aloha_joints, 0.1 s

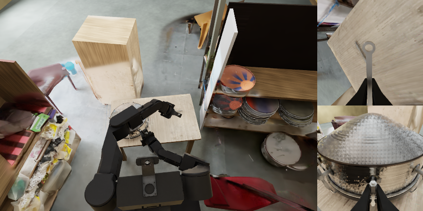R joints -24 16 62 -99 -26 -30 21, 444 52 90, 81 53 -25, 55 -84 -1, 9. L joints 79 8 -84 50 22 -54 -33, 541 -173 161, 31 -38 -88, -73 50 -47, 7. Camera -161 -36 1281, 57 -4 -82, -10 -100 -2
[1.385, 0.133, -1.459, 0.878, 0.392, -0.938, -0.583, 0.07, -0.419, 0.282, 1.091, -1.730, -0.456, -0.516, 0.361, 0.09]

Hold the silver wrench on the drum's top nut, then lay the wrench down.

[1.329, 0.154, -1.517, 0.905, 0.338, -0.918, -0.599, 0.00, -0.391, 0.291, 1.097, -1.685, -0.452, -0.513, 0.325, 0.00]
